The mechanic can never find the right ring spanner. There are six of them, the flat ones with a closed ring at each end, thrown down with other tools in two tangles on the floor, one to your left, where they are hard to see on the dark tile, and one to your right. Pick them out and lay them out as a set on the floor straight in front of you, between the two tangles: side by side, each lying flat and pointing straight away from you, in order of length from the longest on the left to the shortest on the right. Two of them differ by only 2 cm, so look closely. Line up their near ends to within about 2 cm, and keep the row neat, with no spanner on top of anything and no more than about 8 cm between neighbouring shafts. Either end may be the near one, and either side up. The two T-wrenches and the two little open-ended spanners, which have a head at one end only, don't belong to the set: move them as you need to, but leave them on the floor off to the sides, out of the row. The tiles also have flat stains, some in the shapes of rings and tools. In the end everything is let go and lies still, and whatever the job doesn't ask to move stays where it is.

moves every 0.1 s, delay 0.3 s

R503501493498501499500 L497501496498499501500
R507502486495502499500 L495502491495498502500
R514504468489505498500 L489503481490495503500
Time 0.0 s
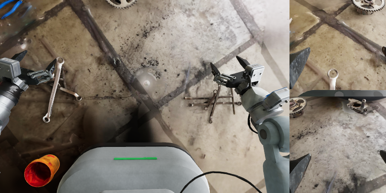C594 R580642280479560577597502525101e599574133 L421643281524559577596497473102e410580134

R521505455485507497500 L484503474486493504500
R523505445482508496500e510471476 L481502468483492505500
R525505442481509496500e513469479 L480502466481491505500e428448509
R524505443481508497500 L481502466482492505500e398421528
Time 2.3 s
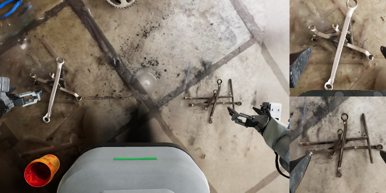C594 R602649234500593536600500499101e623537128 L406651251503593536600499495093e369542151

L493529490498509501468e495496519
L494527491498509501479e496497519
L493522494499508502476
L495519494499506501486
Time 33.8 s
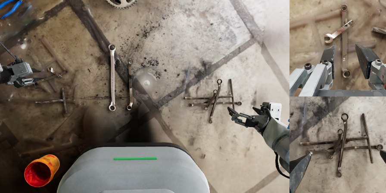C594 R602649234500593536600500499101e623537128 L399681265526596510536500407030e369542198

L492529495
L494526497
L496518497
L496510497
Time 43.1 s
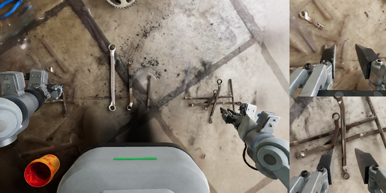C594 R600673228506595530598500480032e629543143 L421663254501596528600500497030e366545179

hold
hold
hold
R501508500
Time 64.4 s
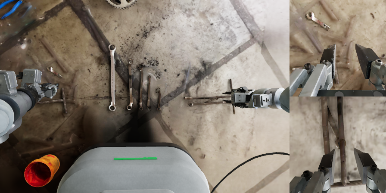C594 R609693241472596499493500600030e633545191 L420662255501596528600500498030e365542180

R502504499
hold
hold
hold
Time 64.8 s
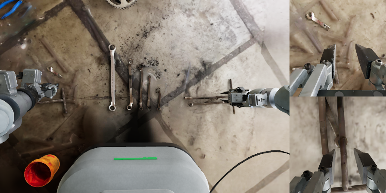C594 R610696241472596499494500600030e631548192 L420662255501596528600500498030e365542180

hold
R500502500
R500503500
R500504500
R501504499
R501504499
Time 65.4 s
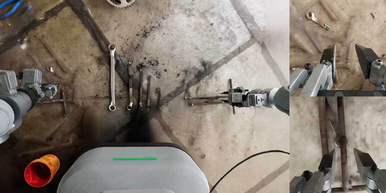C594 R610697241472596499494500600030e631549192 L420662255501596528600500498030e365542180

R500504500
R500504500
R500500500
hold
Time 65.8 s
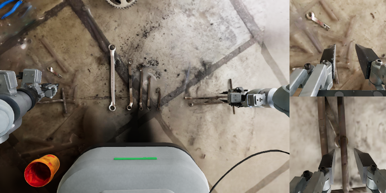C594 R610698241472596499494500600030e630550193 L420662255501596528600500498030e365542180

R500499500
hold
R500499500500500500470
R499500500500500501470
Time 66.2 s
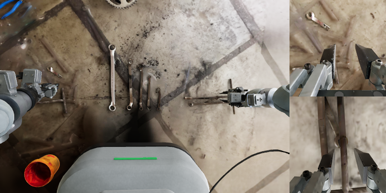C594 R610698241472596499494500600031e630550193 L420662255501596528600500498030e365542180

R499500500500500500480
R500500500500500500491
R500500500500500500491
R500500500500500500491
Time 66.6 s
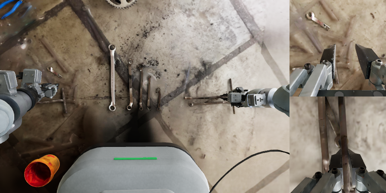C594 R610698241472596499494500600010e630550193 L420662255501596528600500498030e365542180

R500496500
R500493500
R500484501
R498477502
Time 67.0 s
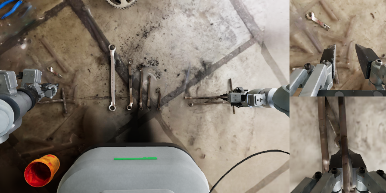C594 R610697240472596498494500600010e631548192 L420662255501596528600500498030e365542180

R498477503
R496480503
R496489503
R497495503
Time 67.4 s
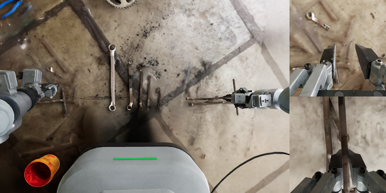C594 R611691240473596498494500600010e633545191 L420662255501596528600500498030e365542180

R497498502
R498499502
R499499502
R500499502
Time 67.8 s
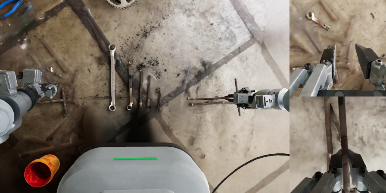C594 R610688240472596498494500600010e634542190 L420662255501596528600500498030e365542180

R500499502
hold
hold
hold
hold
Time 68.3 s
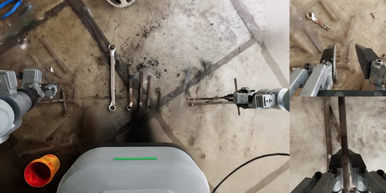C594 R610688241472596499494500600010e634542190 L420662255501596528600500498030e365542180

R502500506
R504500512
R510500529
R515500541
R520501550
R522503549
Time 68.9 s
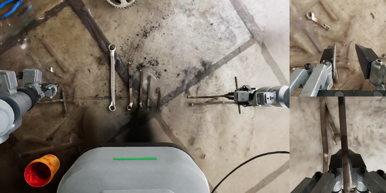C594 R611688245472596497493501600010e632545193 L420662255501596528600500498030e365542180

R520512538
R517519528
R512521511
R509518503
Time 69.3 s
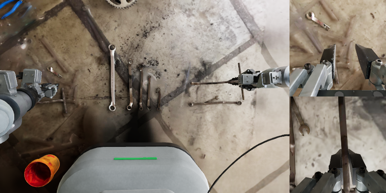C594 R616691265471596499493499600010e625553204 L420662255501596528600500498030e365542180

R506511498
R503507498
R502504498500500500521
R501503499500500500521
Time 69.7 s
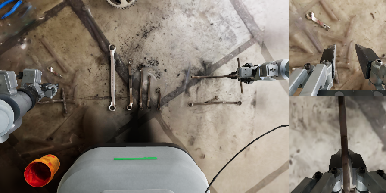C594 R618696267472596499494500600010e619559209 L420662255501596528600500498030e365542180

R501501498500500499518
R500501498500500499506
R500502498
R500502498
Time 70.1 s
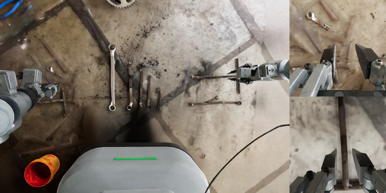C594 R619696268472596499494499600029e618559210 L420662255501596528600500498030e365542180

R500501498
hold
hold
hold
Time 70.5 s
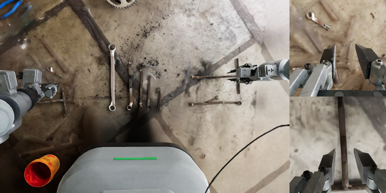C594 R619697267472596499494499600030e619559209 L420662255501596528600500498030e365542180

hold
R500494500
R500488500
R499473499
R495460498
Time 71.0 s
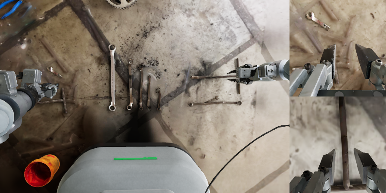C594 R619696267473596499494499600030e621557208 L420662255501596528600500498030e365542180

R488458485
R478464472
R471478458
R468488454
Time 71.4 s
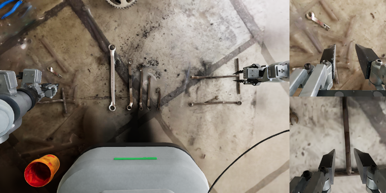C594 R619682262474597500495499600030e629546199 L420662255501596528600500498030e365542180

R469493451
R471493453
R476494461
R480495468
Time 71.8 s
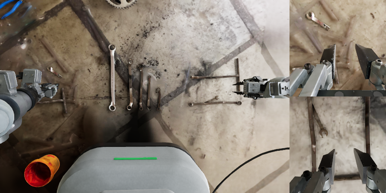C594 R612677247474596500494499600030e636536189 L420662255501596528600500498030e365542180

R487497480
R492498486
R496499494
R499499497
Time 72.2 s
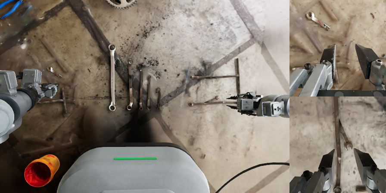C594 R605675234473596499494499600030e638530184 L420662255501596528600500498030e365542180

hold
hold
hold
hold
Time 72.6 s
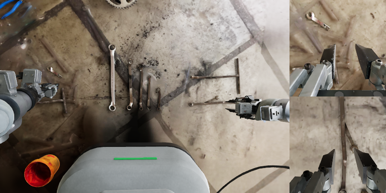C594 R604675232472596499494499600030e638530183 L420662255501596528600500498030e365542180

R501507500
R503514500
R507526499
R512533499
R511528498
R510527499
R508531500
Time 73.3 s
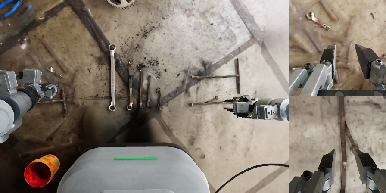C594 R606685232472596499493499600030e637536186 L420662255501596528600500498030e365542180

R505528499
R506520498
R504511500
R502506500
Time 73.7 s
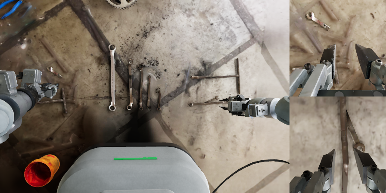C594 R607694232472596499494499600030e634542188 L420662255501596528600500498030e365542180

R501503500500500500470
R501501500500500500470
R500501500500500500480
R501500500500500500491
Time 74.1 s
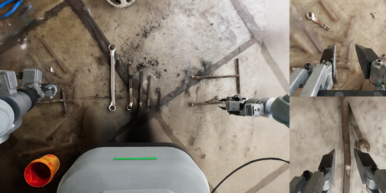C594 R608697232473596499494499600020e633546189 L420662255501596528600500498030e365542180

R501500500499500500490
R500500500499500500490
R500497501
R500494501
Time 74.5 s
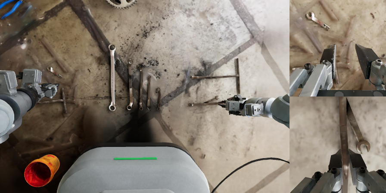C594 R608697232473596499494500600011e633546189 L420662255501596528600500498030e365542180

R500486501
R499479501
R498473502
R496470503
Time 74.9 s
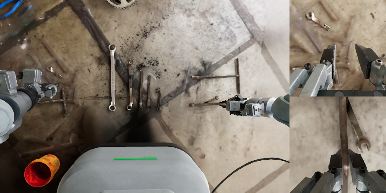C594 R609695232473596498494500600011e634543189 L420662255501596528600500498030e365542180

R496474502
R495480502
R496489502
R497495502
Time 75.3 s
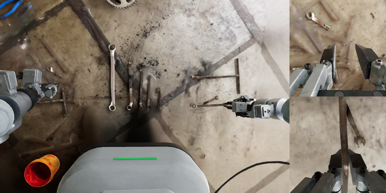C594 R609684232473596498494500600011e636536186 L420662255501596528600500498030e365542180

R498498502
R499498501
R499498501
R499499501
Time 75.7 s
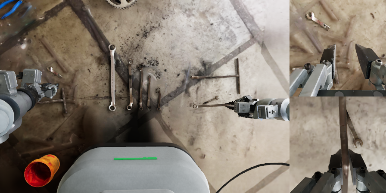C594 R608683232473596498494500600011e637534185 L420662255501596528600500498030e365542180

R499499502
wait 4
R492500501500502500490
R485500503500505500490
R466499507501511501490
R453499509501516501490
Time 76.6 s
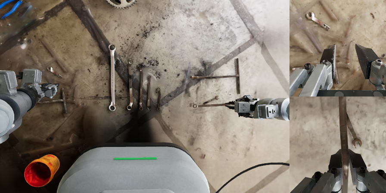C594 R608682232473596498495500600011e637534185 L420662255501596528600500498030e365542180

R439499509500518502490
R434499510500520502490
R432498511500521501490
R433497510500520501490
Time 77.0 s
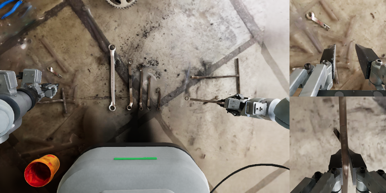C594 R589683237474596506522499598011e636538186 L420662255501596528600500498030e365542180

R433497511500520502490
R434498511500521501490e483540497
R434498511500521501490e478546496
R433497511501521502490
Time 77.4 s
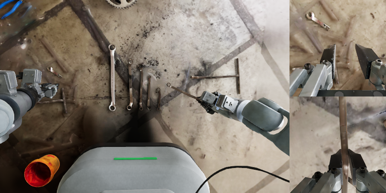C594 R567682240476596513548500588011e632547186 L420662255501596528600500498030e365542180

R436497512501521501490
R436498512500521501490e468536528
R437498514501520500490
R437498514501521500490
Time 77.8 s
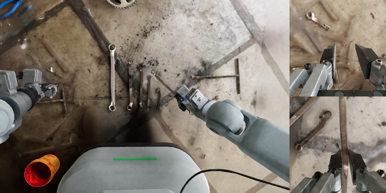C594 R541682244481596520574500567011e622565188 L420662255501596528600500498030e365542180

R439500511500522500490e444546506
R440501512500522500490e441539511
R442501514500521500490
R442502513500521500490
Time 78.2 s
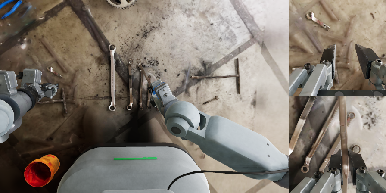C594 R512681250489596526592500538011e599583193 L420662255501596528600500498030e365542180

R450511510500519500490
R455518507499517500490e444513513
R479531504499511498490e465505515
R493537504500504498490
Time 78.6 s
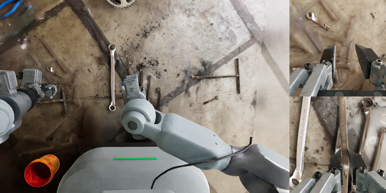C594 R490681254494596528599502514011e579594195 L420662255501596528600500498030e365542180

R506535501
R504526499
R502514500
R502508500
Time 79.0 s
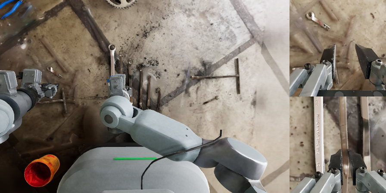C594 R484693255498596528600501504011e566596198 L420662255501596528600500498030e365542180

R501503501500500500520e501498507
R501502501500500500520e501498506
R502501502501500499518
R502501500500500499506
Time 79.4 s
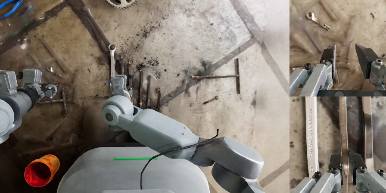C594 R484696254498596527600501504012e565596199 L420662255501596528600500498030e365542180

R502502499
R502502499
hold
hold
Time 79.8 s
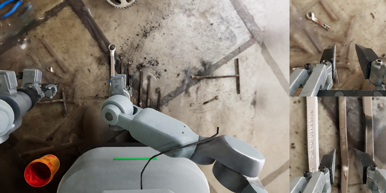C594 R484696255498596528600501504030e565596200 L420662255501596528600500498030e365542180

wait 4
R500493500
R500486500
R500467500
R503453500
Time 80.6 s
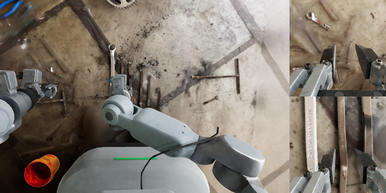C594 R485696255499596527600499504030e566596200 L420662255501596528600500498030e365542180

R518451501
R533456499501501502500
R551471499
R552480498e555480491
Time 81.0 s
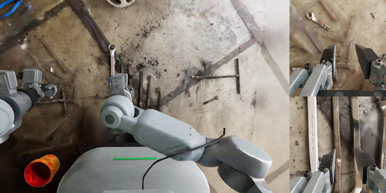C594 R491680255500596527600499504030e576594198 L420662255501596528600500498030e365542180

R558487497e556476491
R558486499501501501500
R558486498
R558487497500501501500
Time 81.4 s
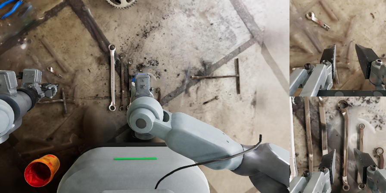C594 R515673254500596527600499503030e596586194 L420662255501596528600500498030e365542180

R558487497
R558487497501501500500
R559488497
R559488497500501501500
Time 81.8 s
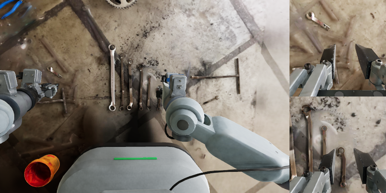C594 R536669254500596527600500502030e613574190 L420662255501596528600500498030e365542180

R557488498
R555489498500501500500
R544491497
R537493498
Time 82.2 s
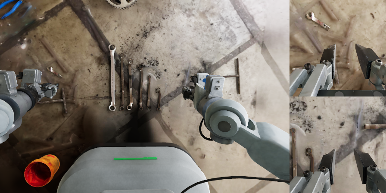C594 R561665254500596528600500500030e627557184 L420662255501596528600500498030e365542180

R523495498500501500500
R517497499
R505499500
R502500500
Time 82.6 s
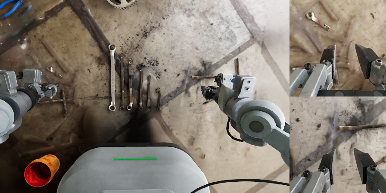C594 R576662253501596528600500500030e634545180 L420662255501596528600500498030e365542180

R500500500
hold
hold
hold
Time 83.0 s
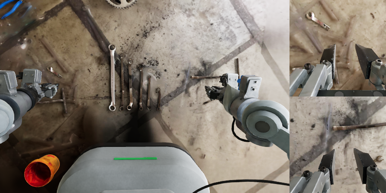C594 R577662253501596528600500499030e635543180 L420662255501596528600500498030e365542180

hold
hold
hold
hold
